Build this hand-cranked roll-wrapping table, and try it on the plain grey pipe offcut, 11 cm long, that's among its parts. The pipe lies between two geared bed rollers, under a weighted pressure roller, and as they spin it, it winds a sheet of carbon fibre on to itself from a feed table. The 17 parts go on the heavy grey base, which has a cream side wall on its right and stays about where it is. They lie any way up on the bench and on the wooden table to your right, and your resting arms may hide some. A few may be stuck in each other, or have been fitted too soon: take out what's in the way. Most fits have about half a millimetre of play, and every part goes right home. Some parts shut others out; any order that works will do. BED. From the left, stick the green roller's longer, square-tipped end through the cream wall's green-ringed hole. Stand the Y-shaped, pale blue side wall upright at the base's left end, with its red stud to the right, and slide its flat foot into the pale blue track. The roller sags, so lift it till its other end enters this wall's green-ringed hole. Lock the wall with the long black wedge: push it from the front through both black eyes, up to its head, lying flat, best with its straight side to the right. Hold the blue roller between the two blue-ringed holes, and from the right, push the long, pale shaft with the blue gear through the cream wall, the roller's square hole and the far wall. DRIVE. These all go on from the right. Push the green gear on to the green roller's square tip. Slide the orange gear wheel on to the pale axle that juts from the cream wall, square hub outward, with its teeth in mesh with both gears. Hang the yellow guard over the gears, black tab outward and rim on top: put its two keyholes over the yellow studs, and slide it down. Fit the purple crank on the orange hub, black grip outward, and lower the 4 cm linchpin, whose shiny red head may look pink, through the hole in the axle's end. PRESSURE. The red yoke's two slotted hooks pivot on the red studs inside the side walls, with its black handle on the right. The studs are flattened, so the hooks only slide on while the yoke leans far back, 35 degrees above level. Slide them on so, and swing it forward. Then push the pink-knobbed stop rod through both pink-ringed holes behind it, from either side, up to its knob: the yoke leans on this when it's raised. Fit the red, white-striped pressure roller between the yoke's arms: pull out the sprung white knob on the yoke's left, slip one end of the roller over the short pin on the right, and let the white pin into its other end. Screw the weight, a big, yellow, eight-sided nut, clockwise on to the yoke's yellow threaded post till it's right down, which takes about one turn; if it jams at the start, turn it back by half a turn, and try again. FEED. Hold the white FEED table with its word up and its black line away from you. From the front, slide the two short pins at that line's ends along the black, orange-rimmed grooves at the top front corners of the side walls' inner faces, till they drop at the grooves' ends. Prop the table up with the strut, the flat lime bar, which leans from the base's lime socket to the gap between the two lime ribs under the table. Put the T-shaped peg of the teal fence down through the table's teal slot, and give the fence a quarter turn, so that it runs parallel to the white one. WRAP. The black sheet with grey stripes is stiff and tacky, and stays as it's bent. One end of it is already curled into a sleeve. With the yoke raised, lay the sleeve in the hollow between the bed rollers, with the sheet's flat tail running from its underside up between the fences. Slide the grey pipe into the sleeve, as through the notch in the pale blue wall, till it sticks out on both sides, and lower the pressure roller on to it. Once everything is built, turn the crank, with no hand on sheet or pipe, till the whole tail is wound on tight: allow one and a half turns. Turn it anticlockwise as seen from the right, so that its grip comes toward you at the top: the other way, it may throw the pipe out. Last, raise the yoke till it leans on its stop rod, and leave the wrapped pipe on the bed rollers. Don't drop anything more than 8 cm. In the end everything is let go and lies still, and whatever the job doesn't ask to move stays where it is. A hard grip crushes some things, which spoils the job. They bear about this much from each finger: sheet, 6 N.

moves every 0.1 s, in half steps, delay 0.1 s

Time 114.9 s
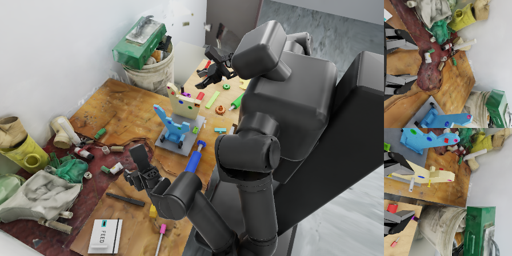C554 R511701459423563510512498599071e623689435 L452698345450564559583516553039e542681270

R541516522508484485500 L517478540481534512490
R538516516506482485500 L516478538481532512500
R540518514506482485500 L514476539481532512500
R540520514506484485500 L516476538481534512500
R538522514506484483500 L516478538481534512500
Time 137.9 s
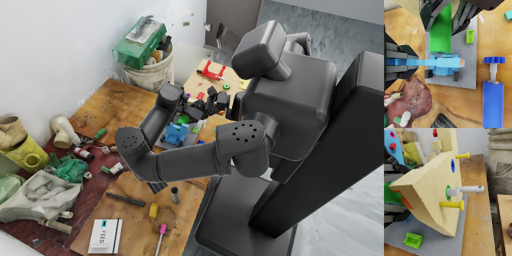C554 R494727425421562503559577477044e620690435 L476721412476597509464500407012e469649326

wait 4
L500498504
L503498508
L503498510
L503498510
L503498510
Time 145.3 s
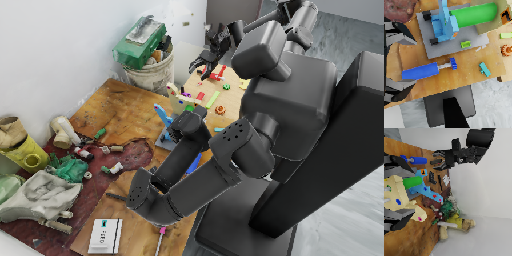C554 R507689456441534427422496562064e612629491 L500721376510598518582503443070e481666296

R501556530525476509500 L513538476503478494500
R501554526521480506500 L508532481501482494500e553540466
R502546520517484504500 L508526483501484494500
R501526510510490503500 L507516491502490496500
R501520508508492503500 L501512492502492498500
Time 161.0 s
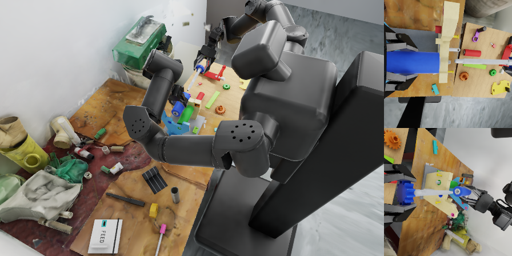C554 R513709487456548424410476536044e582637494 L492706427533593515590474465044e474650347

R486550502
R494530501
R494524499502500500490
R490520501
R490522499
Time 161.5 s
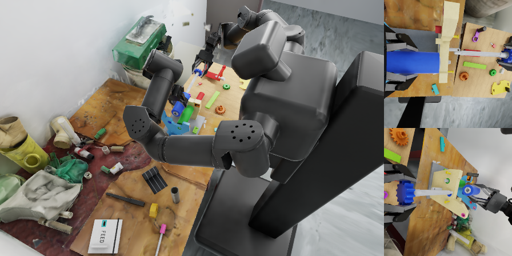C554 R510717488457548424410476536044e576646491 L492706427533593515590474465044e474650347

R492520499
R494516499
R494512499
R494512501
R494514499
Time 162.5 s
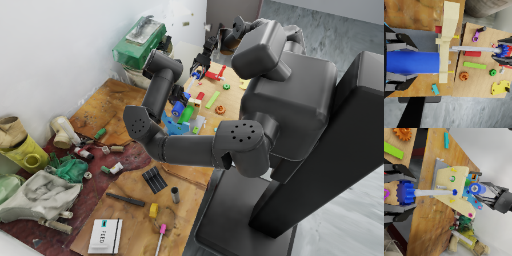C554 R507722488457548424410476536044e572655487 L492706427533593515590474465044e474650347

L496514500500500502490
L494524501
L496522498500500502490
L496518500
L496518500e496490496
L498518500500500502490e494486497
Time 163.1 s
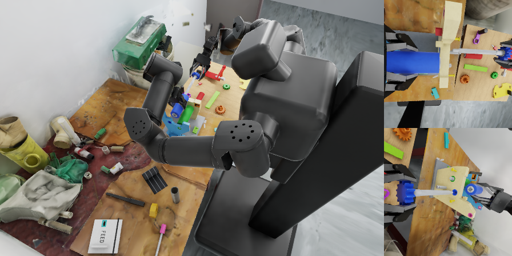C554 R507722488457548424410476535044e572655487 L491711428532593516590475464044e475651346

L492512499
L498508500
L498508500
L498510500
L500510500e494484499
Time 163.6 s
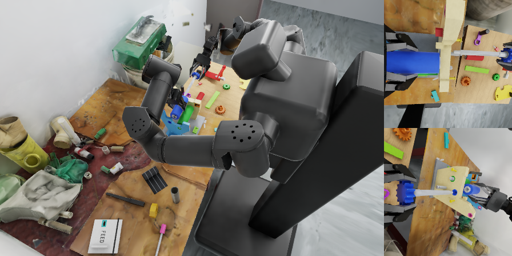C554 R507722488457548424410476535044e572655487 L490713428530594517591477465044e474649346

L502510500e494480499
L494504501
hold
hold
hold
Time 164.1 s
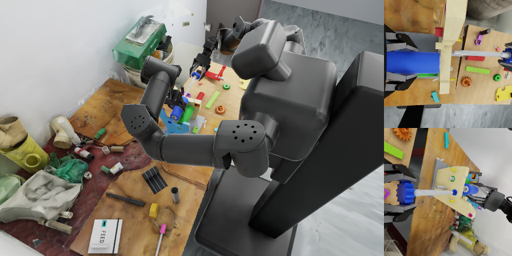C554 R507722488457548424410476535044e572655487 L490715428530594516591477465044e473648346

hold
L498504500
L496508502
L494510503
L494510505
L498504504e496484502
Le496484502
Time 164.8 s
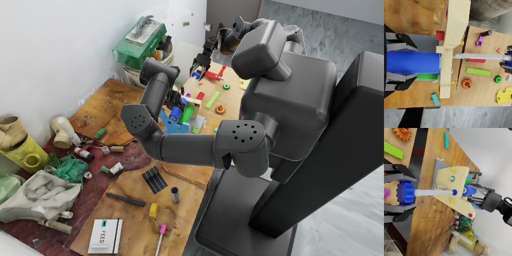C554 R507722488457548424410476535044e572655487 L489717428531594516591476465044e473647347

hold
hold
hold
hold
hold
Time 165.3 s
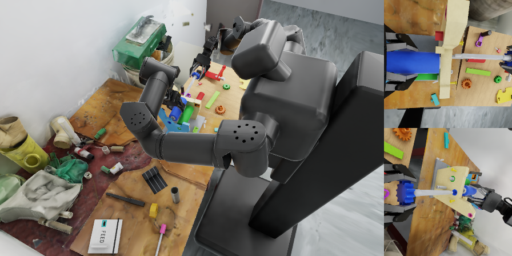C554 R507722488457548424410476535044e572655487 L488717429530594516591477465044e473646347

hold
L496510502
L490516503
L488518503
L492514503
L494512503
L494512503
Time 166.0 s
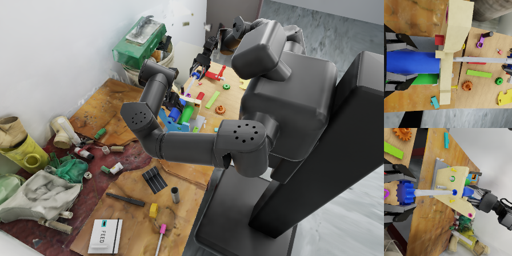C554 R507722488457548424410476535044e572655487 L486720429531594516591477465044e473646347

L494512501e498490502
L494512501e496488502
L490508503
L494504501
hold
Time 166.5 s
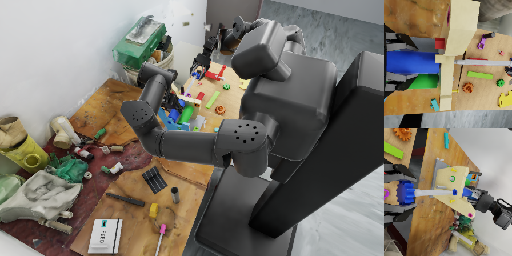C554 R507722488457548424410476535044e572655487 L486722430531594516591476465044e473645348

hold
hold
L496498500
L496498498502500500490
hold
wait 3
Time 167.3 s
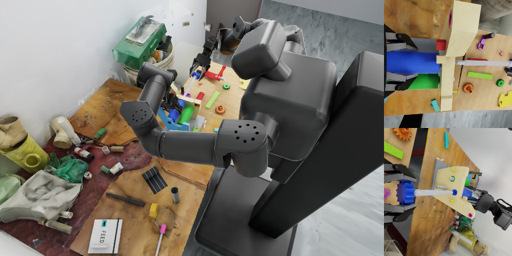C554 R507722488457548424410476535044e572654487 L485722430531594517591477465044e473645347

R497500494
R495500489
R495496489500498502490
R495496492
R497498494
R497498492
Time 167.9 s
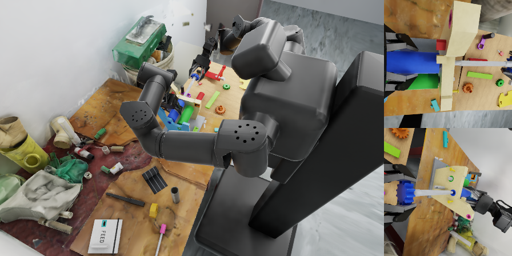C554 R506722485457548423410475535044e572653488 L485722429531594517591477465044e473645347

R497498492
hold
hold
R500500504
hold
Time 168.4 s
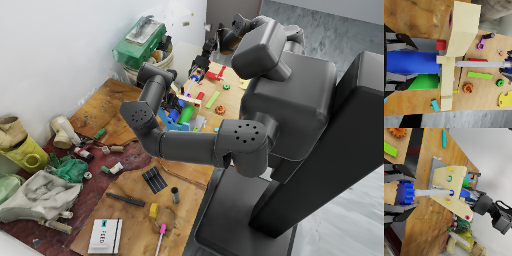C554 R506722484457548423410475535044e572651488 L485722429531594517591477465044e473645347

hold
R498500496
R495500491
R494498487
R494498487
R497498490
R497500490
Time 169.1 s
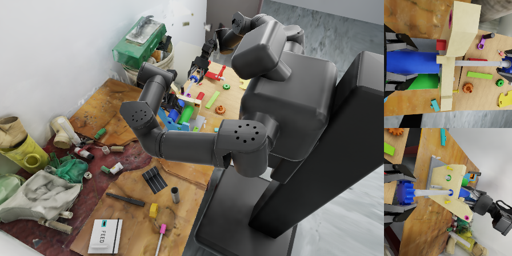C554 R505722481457548423410475535044e572649489 L485722429531594517591477465044e473645347

R497500490
R497500494
hold
hold
hold
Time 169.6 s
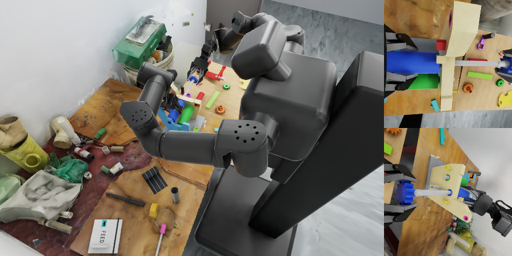C554 R504722480457548423410475535044e571648489 L485722429531594517591477465044e473645347

hold
R497500494
R495500492
R495498491
R495498491
R497498494
hold
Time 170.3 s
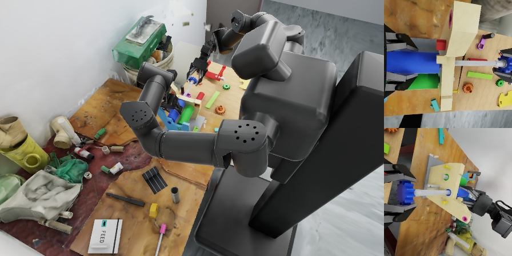C554 R503722479457548423410475535044e571647490 L485722429531594517591477465044e473645347

hold
hold
R499500494
R497500488
R494500487
R494500487
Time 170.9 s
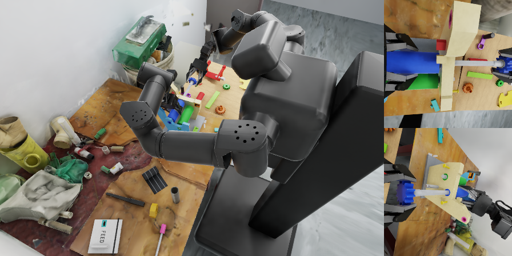C554 R503722477457548423410475535044e571646490 L485722429531594517591477465044e473645347

R497500488
R497500490
R497500490
R497500492
hold
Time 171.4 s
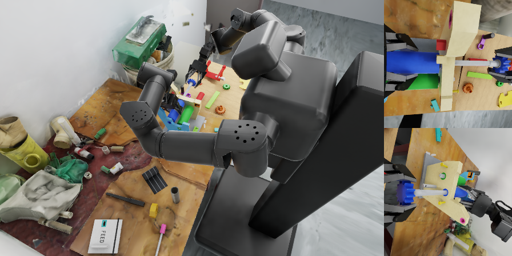C554 R502722475457548423410475535044e570644490 L485722429531594517591477465044e473645347

hold
hold
R494500479
R485500459
R483498454
R486496461
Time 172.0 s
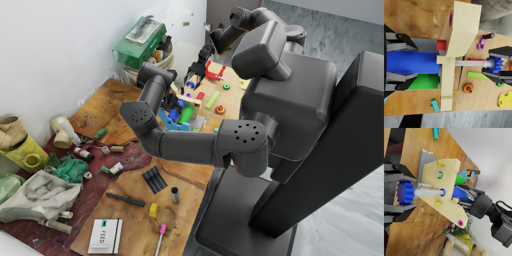C554 R500723469457548424410475535044e570642491 L485722429531594517591477465044e473645347

R488496467
R492498481
R494498483
R494498481
R492498483
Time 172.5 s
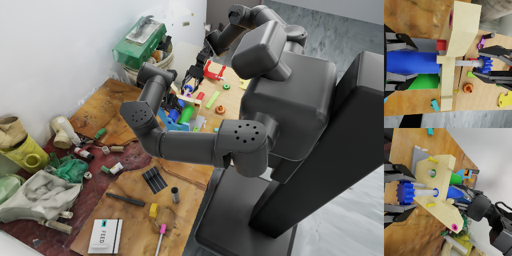C554 R498722463457548424410475535044e568639491 L485722429531594517591477465044e473645347

R494498485
R494498485
R494498485
R494498485
R495498489
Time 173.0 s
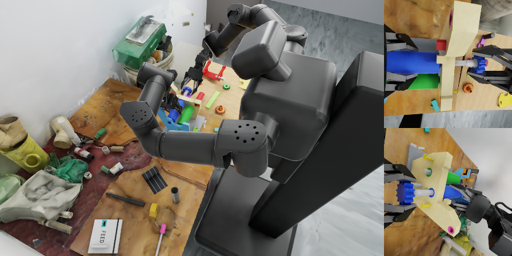C554 R496722460457548424410475535044e568638491 L485722429531594517591477465044e473645347

R497498494
hold
hold
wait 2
R500498498498500500514
R500500498500500500510
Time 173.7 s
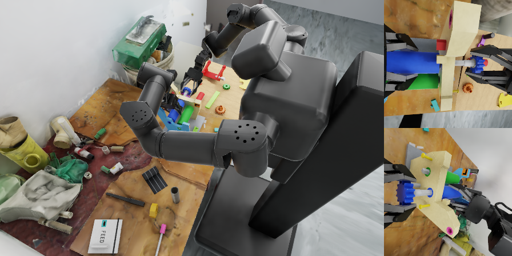C554 R496722460457548423410475535045e567638491 L485722429531594517591477465044e473645347

R500500498500500500508
hold
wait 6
R509500523
R517500544
R518504552
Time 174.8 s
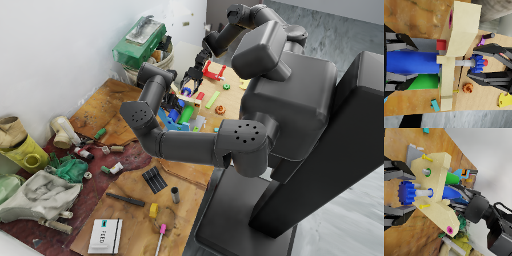C554 R498722463458548423409475535053e568639491 L485722429531594517591477465044e473645347

R517506546
R509504527
R503502510
R500498500500500502460
R500498500500500502460
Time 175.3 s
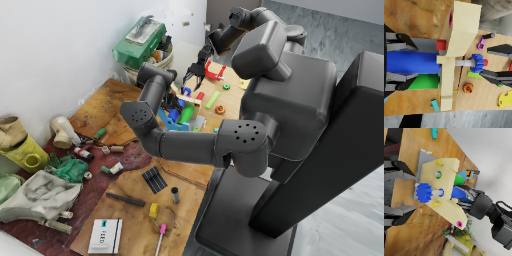C554 R500723469457548423410475535042e569642491 L485722429531594517591477465044e473645347

R498498502500500502460
R498498502500500502478
R500498500500500500493
hold
hold
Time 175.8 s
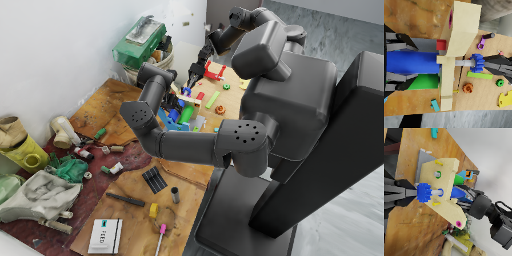C554 R500722469457548423410475535000e569642491 L485722429531594517591477465044e473645347

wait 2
R500502500
R498500496
R495500492
R492500481
R489500471
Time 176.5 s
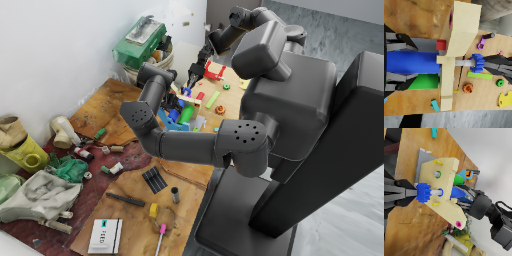C554 R499723468457548424410475535000e569641491 L485722429531594517591477465044e473645347

R486498465
R486496465
R491496475
R494496485
R494498487
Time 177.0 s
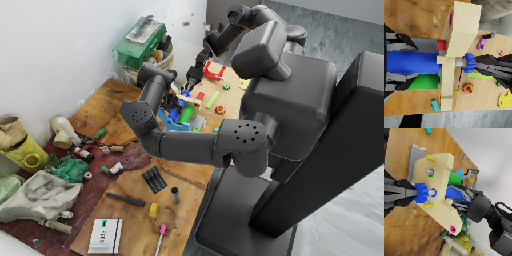C554 R497723462457548424410475535000e568639491 L485722429531594517591477465044e473645347

R494500485
R494500483
R494498485
R492498483
R492498485
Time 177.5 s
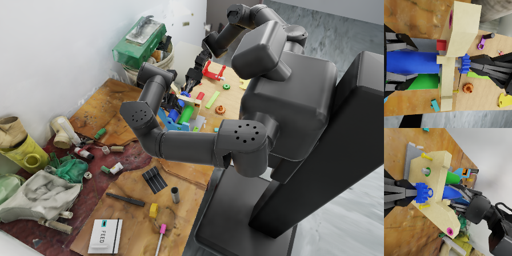C554 R496723459457548424410475535000e567638491 L485722429531594517591477465044e473645347

R494498485
R497498490
R497500492
R498500496
hold
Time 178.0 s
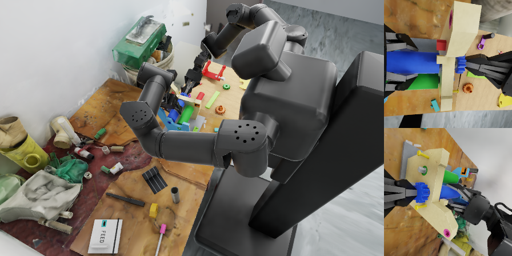C554 R495722457457548423410475535000e567638491 L485722429531594517591477465044e473645347

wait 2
R497500494
R497500492
R497500492
R497500492
R497500492
R497500492
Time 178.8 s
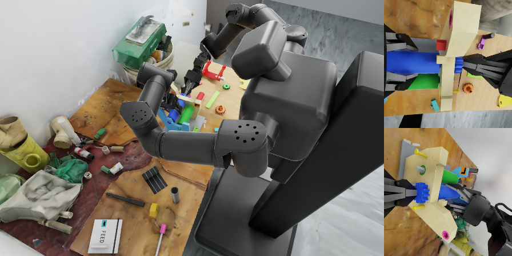C554 R494723456457548423410475535000e566638491 L485722429531594517591477465044e473645347

R497498494
R497498494
R497498494
R497498494
R497498494
R497498494
R499498494
R499498494
R499498494
R497498494
R499498494
R499498494
R497498494
R499498494 L500500500500500500514
R499498494 L500500500500500500509
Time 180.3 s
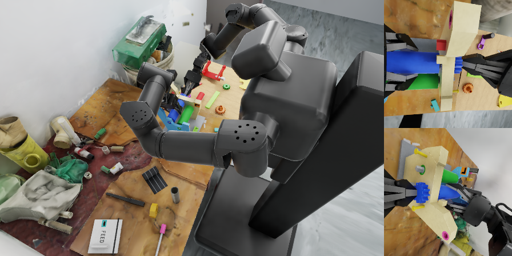C554 R494723456457548424410475535000e566638491 L485722429531594517591477465044e473645347

R497498494 L500500500500500500507
R499498494
R499498494
R497498494
R499498494
R499498494
R497498494
R497498494
R499498494
R499498494
R497498494
R497498494
R499498494
R499498494
R497498494
R497498494
R499498494
R510496515498502500500 L491472495
R520496536498504500500 L483444490
R521500544500506500500 L477442493
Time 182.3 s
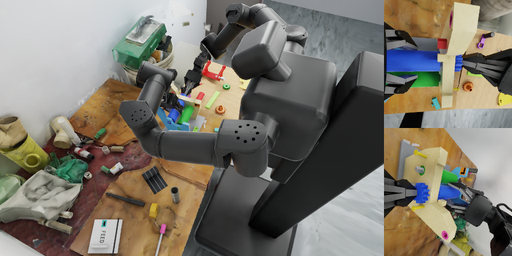C554 R496722458456547423410475536000e568637491 L484717428531594516590476464052e472643346

R524498532501514494540 L475442497508494501519
R526492519501522492540 L473436497514490500519
R526488515499522492540 L470436499514488500513
R526486513499522492540 L474436501518486500500
R526488515499524492529 L472432501522482500500
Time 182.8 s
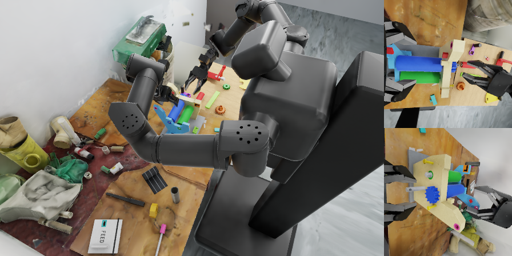C554 R502722464448551432416481550054e579632494 L478702428529591529593480469070e468639337

R523488511499520492516 L474442499520484498500e489492453
R524490517499524490500 L474454485516478498500e490500447
R527490523499530488500 L464456470514470500500
R528496531501532488500 L470482449506466499500
R522496532501530488500 L479510438498466498500
